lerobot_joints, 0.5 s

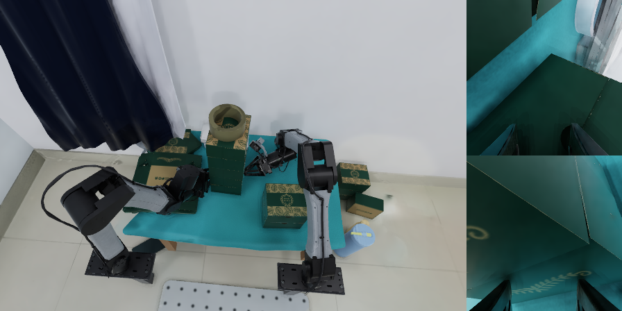R joints 10 141 100 -72 -67 -66, 363 -90 41, -31 88 -36, 71 -3 -70, 44. L joints -41 99 32 35 -9 -111, 330 55 51, 73 -43 -53, 57 -4 82, 34. Camera -131 -46 909, 54 2 -84, 7 -100 2
{"right_j1.pos": 10.0, "right_j2.pos": 141.3, "right_j3.pos": 100.4, "right_j4.pos": -72.3, "right_j5.pos": -66.7, "right_j6.pos": -66.4, "right_grip.pos": 45, "left_j1.pos": -41.4, "left_j2.pos": 99.4, "left_j3.pos": 32.3, "left_j4.pos": 34.6, "left_j5.pos": -8.9, "left_j6.pos": -110.8, "left_grip.pos": 35}

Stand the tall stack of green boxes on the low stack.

{"right_j1.pos": 11.6, "right_j2.pos": 138.9, "right_j3.pos": 101.1, "right_j4.pos": -73.9, "right_j5.pos": -70.5, "right_j6.pos": -66.4, "right_grip.pos": 44, "left_j1.pos": -42.9, "left_j2.pos": 96.6, "left_j3.pos": 33.7, "left_j4.pos": 33.9, "left_j5.pos": -4.9, "left_j6.pos": -111.3, "left_grip.pos": 34}
